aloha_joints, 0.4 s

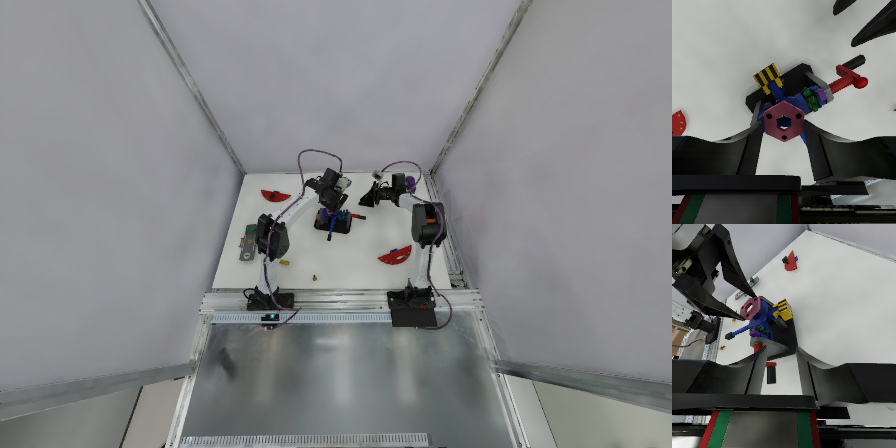R joints 4 123 81 2 -71 -7, 457 -114 123, 19 96 -20, 83 -27 -49, 45. L joints -34 121 111 -51 2 6, 409 28 140, 38 -30 -87, -65 -76 -2, 60. Camera -146 2 970, 49 1 -87, -1 -100 -2
[-0.588, 2.112, 1.934, -0.891, 0.038, 0.111, 0.68, 0.068, 2.142, 1.422, 0.043, -1.234, -0.120, 0.52]

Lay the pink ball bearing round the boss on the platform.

[-0.595, 2.100, 1.911, -0.850, 0.050, 0.107, 0.21, 0.068, 2.142, 1.422, 0.044, -1.234, -0.120, 0.51]
